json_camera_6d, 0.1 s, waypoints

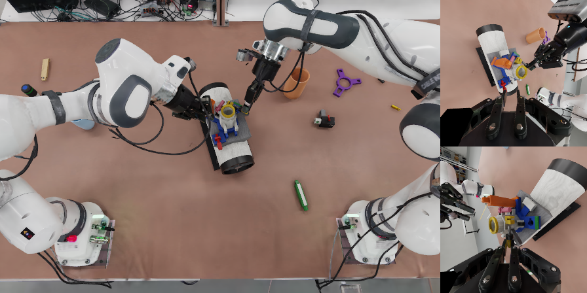R 91 -129 884, -38 81 44, 36 -31 88, 11. L -41 -89 805, 54 29 79, 84 -20 -50, 25. Camera 1038, 0 -35 -94
{"right": {"position": [0.091, -0.129, 0.884], "rotation": [-0.853, -0.491, 0.176, 0.361, -0.312, 0.879], "gripper": 0.011}, "left": {"position": [-0.041, -0.089, 0.805], "rotation": [-0.015, -0.935, 0.356, 0.844, -0.203, -0.496], "gripper": 0.025}}

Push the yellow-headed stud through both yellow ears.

{"right": {"position": [0.083, -0.131, 0.891], "rotation": [-0.851, -0.492, 0.184, 0.369, -0.311, 0.876], "gripper": 0.000}, "left": {"position": [-0.041, -0.088, 0.806], "rotation": [-0.016, -0.937, 0.349, 0.844, -0.200, -0.498], "gripper": 0.025}}
